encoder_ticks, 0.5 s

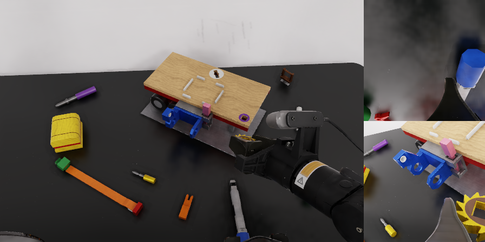R joints 39 86 -25 9 -34 24, 314 -83 126, 76 48 -44, 31 -86 -40, 43. L joints -84 119 -78 35 58 77, 160 -76 48, 48 2 -88, -5 100 0, 42. Camera 14 19 567, 62 2 -78, -1 -100 -3
2489,3026,1764,2154,1665,2316,43,1095,3397,1161,2450,2703,2923,42

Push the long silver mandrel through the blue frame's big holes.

2489,3026,1764,2154,1665,2316,0,1111,3425,1181,2470,2654,2892,41
